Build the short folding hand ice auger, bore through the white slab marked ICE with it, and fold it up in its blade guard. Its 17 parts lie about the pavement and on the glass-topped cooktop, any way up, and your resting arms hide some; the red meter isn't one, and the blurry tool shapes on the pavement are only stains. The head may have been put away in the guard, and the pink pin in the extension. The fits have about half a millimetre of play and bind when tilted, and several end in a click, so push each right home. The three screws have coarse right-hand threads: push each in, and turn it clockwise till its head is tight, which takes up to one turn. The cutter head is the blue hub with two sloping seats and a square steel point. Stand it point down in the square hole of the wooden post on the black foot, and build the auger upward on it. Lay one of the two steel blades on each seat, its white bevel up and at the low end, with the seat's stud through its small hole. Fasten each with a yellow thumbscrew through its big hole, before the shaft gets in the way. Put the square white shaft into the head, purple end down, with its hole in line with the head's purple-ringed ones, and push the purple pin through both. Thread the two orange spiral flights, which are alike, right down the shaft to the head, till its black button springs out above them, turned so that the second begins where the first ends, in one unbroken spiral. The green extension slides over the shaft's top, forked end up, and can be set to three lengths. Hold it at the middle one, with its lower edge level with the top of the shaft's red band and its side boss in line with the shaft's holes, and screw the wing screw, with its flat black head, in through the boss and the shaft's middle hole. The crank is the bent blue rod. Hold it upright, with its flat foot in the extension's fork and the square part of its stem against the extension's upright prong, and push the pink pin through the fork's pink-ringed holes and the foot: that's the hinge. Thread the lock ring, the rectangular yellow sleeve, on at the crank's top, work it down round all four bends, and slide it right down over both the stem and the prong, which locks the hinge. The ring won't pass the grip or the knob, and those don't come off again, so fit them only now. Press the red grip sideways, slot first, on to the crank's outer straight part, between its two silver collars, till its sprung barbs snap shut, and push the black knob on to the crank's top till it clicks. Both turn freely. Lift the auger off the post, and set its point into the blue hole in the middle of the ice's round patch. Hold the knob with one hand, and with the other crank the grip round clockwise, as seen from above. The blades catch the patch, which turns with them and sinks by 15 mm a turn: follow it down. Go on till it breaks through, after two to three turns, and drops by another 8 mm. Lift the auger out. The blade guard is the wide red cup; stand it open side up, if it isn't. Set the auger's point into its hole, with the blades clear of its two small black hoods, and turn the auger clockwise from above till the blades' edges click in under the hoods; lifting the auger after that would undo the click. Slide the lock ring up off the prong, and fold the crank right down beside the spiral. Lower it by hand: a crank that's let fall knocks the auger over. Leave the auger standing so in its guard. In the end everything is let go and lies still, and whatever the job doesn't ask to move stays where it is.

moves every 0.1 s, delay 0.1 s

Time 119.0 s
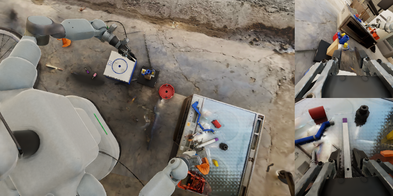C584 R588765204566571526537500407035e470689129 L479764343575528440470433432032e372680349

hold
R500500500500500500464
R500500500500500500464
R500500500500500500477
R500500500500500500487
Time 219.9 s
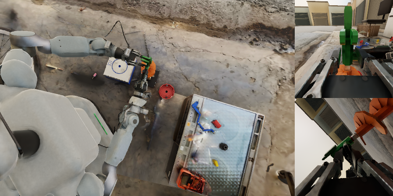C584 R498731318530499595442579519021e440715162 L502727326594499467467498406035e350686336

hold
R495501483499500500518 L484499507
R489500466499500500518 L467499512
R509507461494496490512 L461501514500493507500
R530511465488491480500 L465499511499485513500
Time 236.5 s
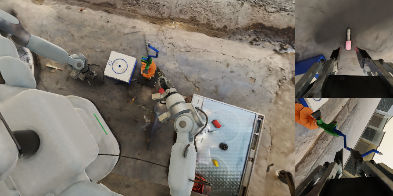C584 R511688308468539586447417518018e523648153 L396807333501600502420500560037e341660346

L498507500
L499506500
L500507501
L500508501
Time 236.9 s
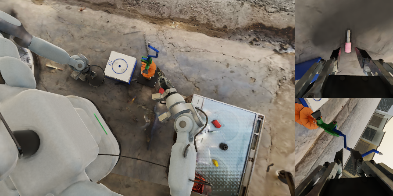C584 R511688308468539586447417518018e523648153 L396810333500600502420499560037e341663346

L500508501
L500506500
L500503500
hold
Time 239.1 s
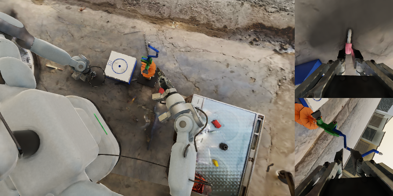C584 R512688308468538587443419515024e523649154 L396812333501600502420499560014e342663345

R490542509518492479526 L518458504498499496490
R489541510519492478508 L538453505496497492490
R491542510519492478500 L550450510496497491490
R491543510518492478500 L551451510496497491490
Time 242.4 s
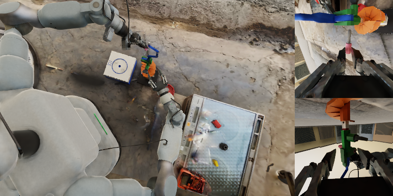C584 R504725319458501591409500458055e512685173 L499718346566571475433570523014e359664354

R493500515500500500487
R493499514501499500491
R496500510
R497501509
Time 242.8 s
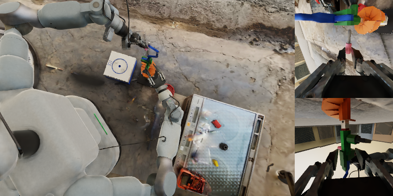C584 R502725324457500590410500457043e512687176 L499718346566571475433570523014e359664354

R496500509e494508505
R498500506e494508503
R499499505
R499500505
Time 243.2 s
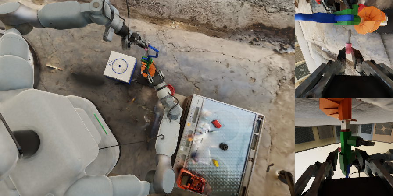C584 R501725327457500590410501457043e510689178 L499718346566571475433570523014e359664354

R498500506
R498500506
R498500506
R499499503
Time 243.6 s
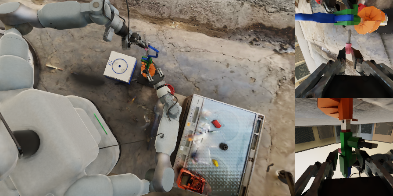C584 R500726329457500590410501457043e510690180 L499718346566571475433570523014e359664354

hold
hold
hold
R501500500500501500460
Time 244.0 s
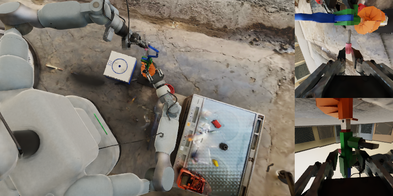C584 R499725329457500590410501457043e510690180 L499718346566571475433570523014e359664354

R501500500500501500460
R500501499500500500469
R500500499500500500475
R500500500500500500475
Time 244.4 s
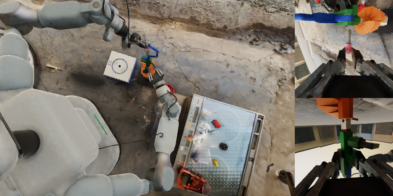C584 R499725329458500591409501458026e510690180 L499718346566571475433570523014e359664354

R500500500500500500474
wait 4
L499501498
L499501495500499500490
L498500494
L498499494
L499500496
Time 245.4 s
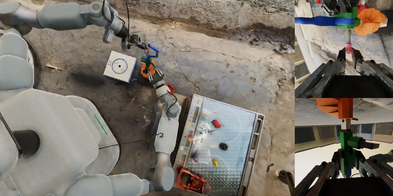C584 R499725329458500591409501458026e510690180 L499718344566571476432570522014e358664354

L499499496
L498499495
L498500494
L499500494
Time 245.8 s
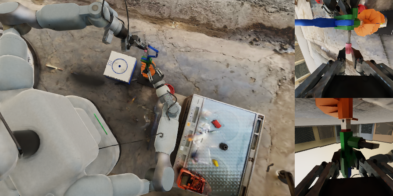C584 R499725329457500590410501457026e510690180 L498718344566571477432570522014e357664354

L499500494
L499500494
L499500495
L499500495
L499501494
L500501494
L500500495
L499500494
L499501494
L500501494
L500501494
L499500494
L499500497500500500490
L499500500
hold
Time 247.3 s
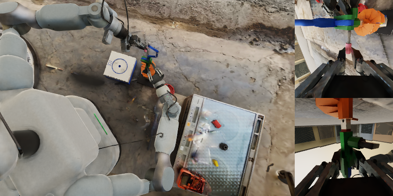C584 R499725329458500591409501458026e510690180 L498718344566571477432570522014e357663353

hold
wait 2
L500500502
L501500505
L502499505
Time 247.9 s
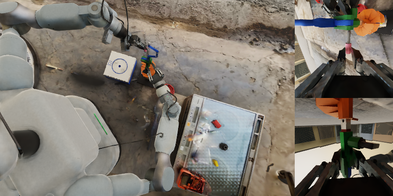C584 R499725329458500591409501458026e510690180 L498718344566571477432570522014e357663354

L502499503
L502499501
L502499501
L502499500
L501498500
L501498500
L501498500
L501499501
L501499501
L501499501
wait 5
L501500499499501501490
L501500498497503501490
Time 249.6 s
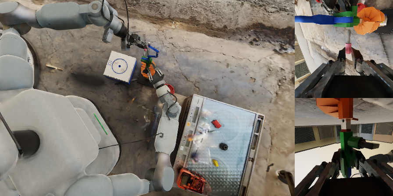C584 R499725329458500591409501458026e510690180 L498718345566571476432570522014e358663354

L501499497496504501490
L501501499497503501490
L501500499
L499501498
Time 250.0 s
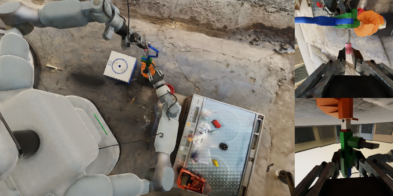C584 R499725329458500591409501458026e510690180 L499718344564571471432570522014e360664354

L499501497
L500501497
L500501497
L500500497
L499500497
L498499497
L498500498
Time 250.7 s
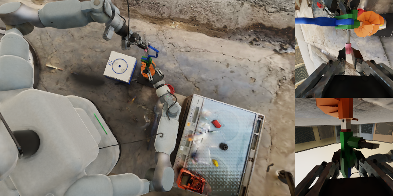C584 R499725329458500591409501458026e510690180 L499718344564571470432570522014e360664354

L499502498
L500502498
L500501497
L499501496
L498501495
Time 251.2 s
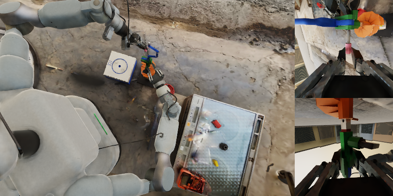C584 R499725329458500591409501458026e510690180 L499717344564571471432570522014e359664354

L497501495e499494502
L498501495e499494502
L499500496
L499500497
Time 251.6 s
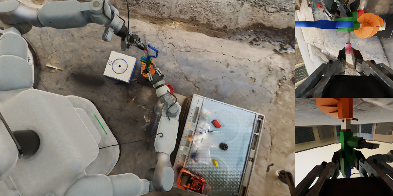C584 R499725329457500590410501457026e510690180 L498718343564571471432570522014e359663354

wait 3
L499499500
L499499501500499500490
L498499497
R502501500 L497499492
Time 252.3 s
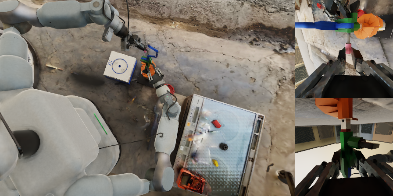C584 R499725329457500590410501457026e510690180 L498718342564571471432570521014e358662354

R502501501 L496500489
R502501502 L497500489
R503500502 L497499489
R503500502 L497499490
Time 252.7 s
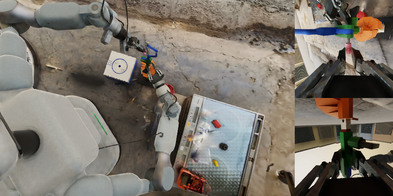C584 R499725330457500590410501457026e510690181 L496718340564571472432570521014e357661354

R503500503e496505502 L497499490
R504501504e495505502 L498499488
R505500504 L498499486
R506500505 L498500483
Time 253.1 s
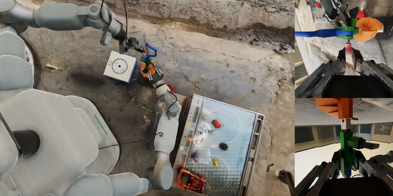C584 R498725330456500590410501456026e509691181 L496718339565572474431570521014e356661354

R506501504 L498500483
R506501504 L499500483498503500490
R506500504 L499500483498503500490
R506500504 L499500482498503500490
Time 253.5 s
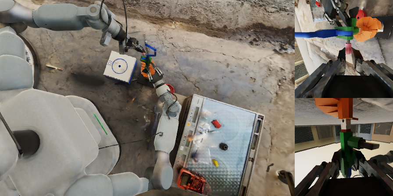C584 R498725330456500590410501456026e509691181 L495718340565572475431570521014e355660354

R506501503 L499500482498503500490
R506501503 L499500482498503500490
R506500504 L499500482498504500490
R506500504 L499500482498504500490
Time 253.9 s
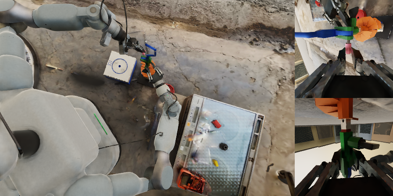C584 R498725330456500590410501456026e509691182 L495718340565572475431569521014e355660354

R506501503 L499500483498504499490
R506501503 L499500483498504499490
R506500504 L499500483497503500490
R506500504 L499500483497503500490
R506501503 L499500483497503500490
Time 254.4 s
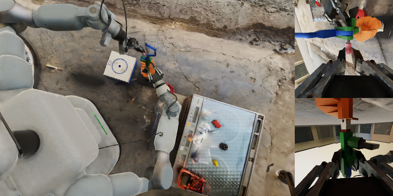C584 R498725330456500590410501456026e509691181 L495718340565572475431570521014e355660354

R506501503 L499500483497503500490
R505500500 L499500487498502500490
R503500496 L499500492
R504500497 L499500496498500500490
R504501499 L499500502499499501490
R505501501 L498501500
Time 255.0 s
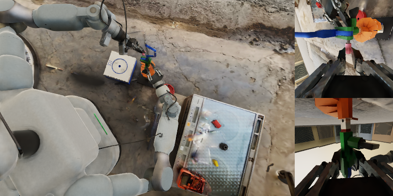C584 R498725329456500590410501456026e509691180 L495718339565572474431570520014e355660354

R505501501 L497501498
R505501502 L497501495
R506501503 L498501493
R507501504 L498500490
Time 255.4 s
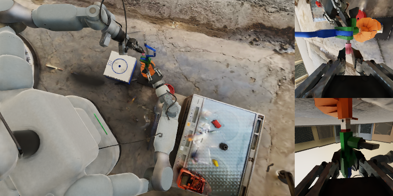C584 R498725330456500590410501456026e509691181 L495718339565572475431569519014e355660354

R507501505 L497499488
R508501506 L497500485
R509501507e496505505 L496500483
R509501506e496505503 L497500482
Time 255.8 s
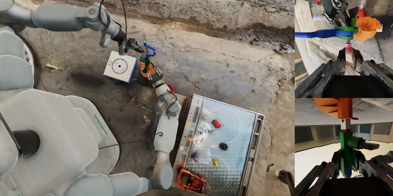C584 R498725330455500589411501455026e509691182 L494718340565572477430569519014e354659354

R509500505499503501490 L498500482498503500490
R509500504499503501490 L498500481498503500490
R509501504499503501490 L498500481498504500490
R509501504 L498500481498504500490
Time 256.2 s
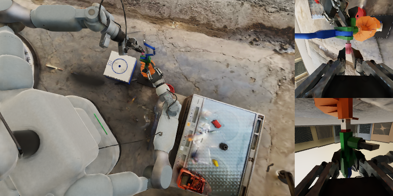C584 R498725331455500589411501455026e508692182 L494718340565573478430569519014e354659354

R509500504 L498500481498504500490
R509500504 L498500481498504500490
R509501504 L498500481497504500490
R509500504 L498500481497504500490
R509500504 L498500481497504500490
R509501504 L498500481497504500490
R509501504 L498500481497504500490
R509500504 L498500481497504500490
R507500499 L498500486498503500490
R506501494 L498500491498502500490
R506500496 L498500496498500500490
R507500499 L499500503499499501490
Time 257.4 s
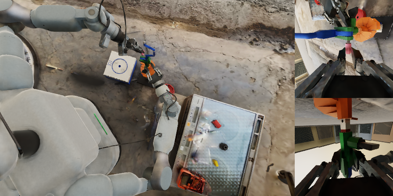C584 R497725330456500590410500456026e508692181 L494718339565572477430569519014e354659354

R507501500 L498500502
R507501501 L497500499
R508501502 L497500497
R508501502 L498501495
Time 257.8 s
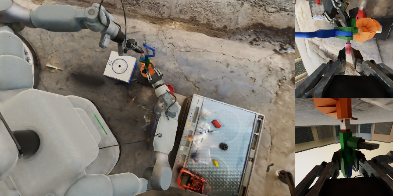C584 R497725330456500590410500456026e508692180 L494718339565572477430569518014e354659354

R509501503 L498500492
R509501504 L498499490
R509501505 L497499489
R510501506 L496499486
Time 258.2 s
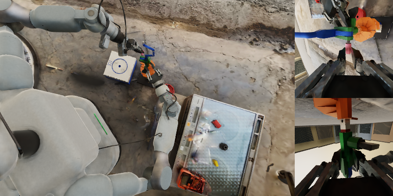C584 R497725330455500589411500455026e508693181 L494718339565573479429568517014e353658354

R511501507 L496500484
R512501508 L497500481499503500490
R512501507499503500490 L498500480498503500490
R512500506499503500490 L498500480498504500490
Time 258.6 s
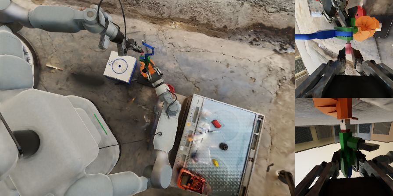C584 R497725331455500589411501455026e508693182 L493718340566573481429568517014e353658354

R512500505499503500490e497503502 L497500479498504500490
R512501505500504500490e497504502 L497500479497504500490
R512500505500504500490 L498500479497504500490
R512500505499504500490 L498500479497504500490
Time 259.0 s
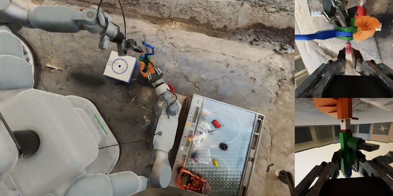C584 R497725331454500589411501454026e507693183 L493718340566573482429568517014e353658354

R512501505499504500490 L498500479497504500490
R512500505499504500490 L498500479497504500490
R512500505500503500490 L498500479497504500490
R512500505500503501490 L498500479497504500490
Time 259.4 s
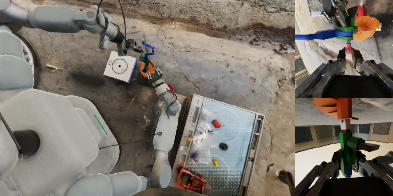C584 R497725331454500589411501454026e507693182 L493718340566573482429568517014e353658354

R512501505499504501490 L498500479497504500490
R512501505499504500490 L498500479497504500490
R512500505499504500490 L498500479497504500490
R500500500500500500490 L500500500500500500490
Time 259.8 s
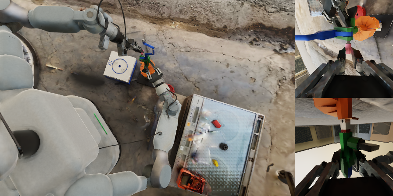C584 R497725331454500589411501454026e507693183 L493718340566573482429568517014e353658354

hold
R500500496
R500500496
R500500497
hold
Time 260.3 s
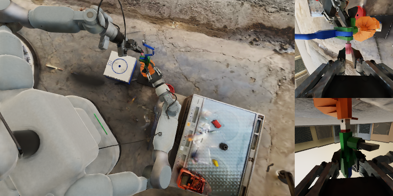C584 R497725330455500589411501455026e507693182 L493718339566573481429568517014e353658354

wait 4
R505501496500502500490
R509502494499504500490 L500500501500501500490
R509502495499503500490 L498500500
R509502498 L497500500
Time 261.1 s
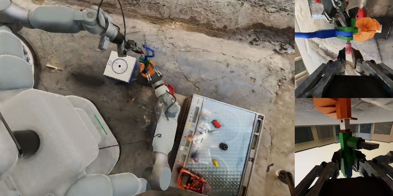C584 R497725329456500590410501456026e507693180 L493718338566573480430569518014e353658354

R509502500 L498501499
R510502501 L498501497
R510502503 L498500495
R510502504 L497500493
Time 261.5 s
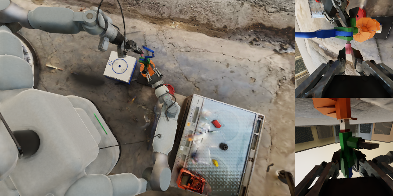C584 R497725329456500590410501456026e507693180 L493718338566573481429569517014e352658354

R511502506 L497500491
R512502507 L496500488
R513502509499503500490 L496500485
R514502510499503500490 L497501483498503500490
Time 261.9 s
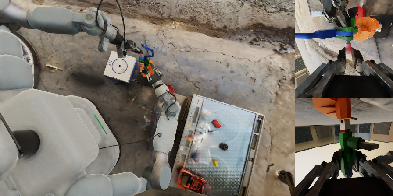C584 R496725330455500589411501455026e507693181 L492718339566573484429568517014e352657353

R514502509499504500490 L498501481498504500490
R514502508499504500490 L498501480498504501490
R514502507499504500490 L498501480497504501490
R514502507499504500490 L498501479497504500490
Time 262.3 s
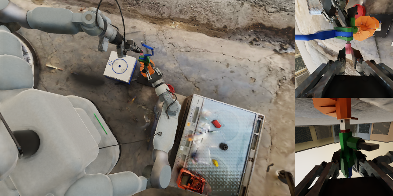C584 R496725331454500589411501454027e507693182 L492718339566573485429568517014e352657353

R514502506499504500490 L498501479497504500490
R514502506499504500490 L498501479497504500490
R514502506499504500490 L498501479497504500490
R514502506499504500490 L498501479497504500490
R514502506499504500490 L497501479497504500490
R514502506499504500490 L497501479497504500490
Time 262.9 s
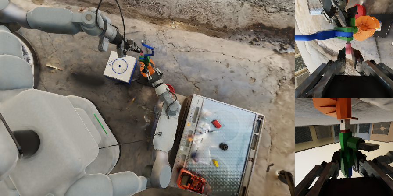C584 R496725331454500589411501454027e507693182 L492718339566573485429568517014e352657353

R514502506499504500490 L497501479497504501490
R514502506499504500490 L497501479497504501490
R514502506499504500490 L498501479497504500490
R514502506499504500490 L498501479497504500490
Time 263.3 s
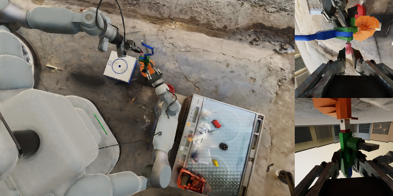C584 R496725331454500589411501454027e507693182 L492718339566573485429568517014e351657353

R500500500500500500490 L500500500500500500490
hold
R500500496 L500499503
R500500496 L500499503
R501500498 L500499504
L501499505
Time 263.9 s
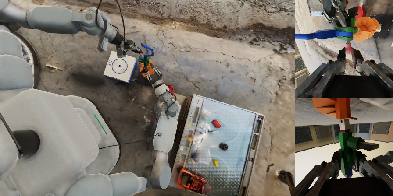C584 R496725330454500589411500454027e507693181 L492718339566573483429568517014e352657353

L501499505
R503500500500501501490 L503499506499501501490
R505500500 L506500507498503502490
R506500501499502502490 L507500508498503502490
R506500501 L507500508498502503490
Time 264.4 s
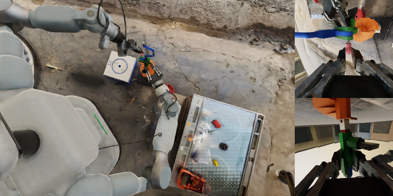C584 R497725330455499589411499455027e507693181 L493718339564574479428567518014e354659354

R506500501500501502490 L507500506497503503490
R506500501500501502490 L507500506497503502490
R505500502 L504500504498502501490
R503500502 L502500501499501501490
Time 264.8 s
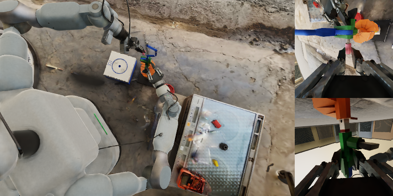C584 R498725330456499590410497456027e507694181 L495718339560575472427566518014e359662355

R503500502 L500499499501501500490
R504499502500502500490 L500499496503501499490
R504499503 L498499494502499499490
R504499502 L497500491499497500490
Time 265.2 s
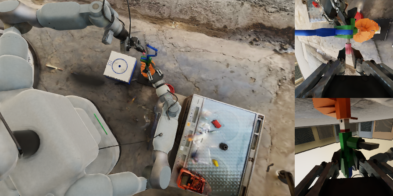C584 R498725330456498590410496456027e507694181 L496718340560575474427565519014e359662355

R504499502 L497501490497499501490
R505498503 L498501489496502501490
R506498503 L499501490498504500490
R507498504 L500501490499505500490
